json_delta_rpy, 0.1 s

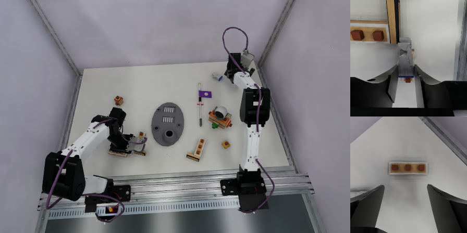R 595 -397 68, 60 -54 -59, -67 -74 -1, 87. L 190 238 59, -9 -26 -96, -96 27 1, 30. Camera -179 4 974, 50 -2 -86, -6 -100 -1

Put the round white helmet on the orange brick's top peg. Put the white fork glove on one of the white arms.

{"right": {"grip": 0.91}, "left": {"position": {"x": -0.1, "y": -0.3, "z": -1.8}, "grip": 0.00}}
